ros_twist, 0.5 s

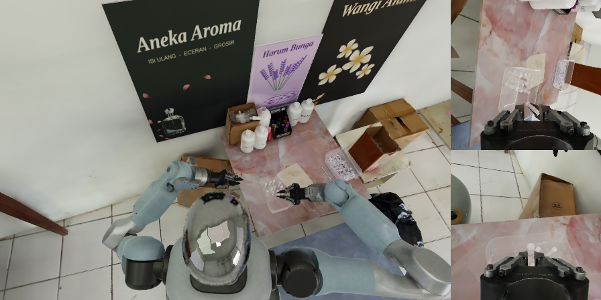R 356 -234 101, 22 64 -74, 95 3 31, 11. L 375 -58 195, 18 -79 -59, 36 -51 78, 24. Camera -84 -29 1249, 50 3 -86, 5 -100 -1

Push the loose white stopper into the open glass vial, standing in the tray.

right_twist: {linear: {x: -0.030, y: 0.014, z: -0.090}, angular: {x: -0.34, y: 0.53, z: 0.34}}
right_gripper: {position: 0.000}
left_twist: {linear: {x: 0.000, y: 0.006, z: 0.000}, angular: {x: 0.02, y: 0.00, z: -0.01}}
left_gripper: {position: 0.024}
